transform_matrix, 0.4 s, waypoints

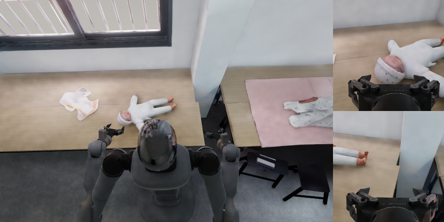R 305 -334 180, 79 23 -57, 27 -96 -1, 102. L 339 336 180, 78 -18 -61, -21 -98 1, 102. Camera -182 -37 1406, 46 1 -89, -2 -100 -2
right matrix: 0.549 0.267 0.792 0.305 0.140 -0.963 0.228 -0.334 0.824 -0.014 -0.567 0.180; gripper: 0.102
left matrix: 0.594 -0.213 0.776 0.339 -0.121 -0.977 -0.176 0.336 0.795 0.010 -0.606 0.180; gripper: 0.102

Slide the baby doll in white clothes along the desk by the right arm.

left matrix: 0.639 -0.187 0.747 0.397 -0.139 -0.982 -0.127 0.307 0.757 -0.022 -0.653 0.183
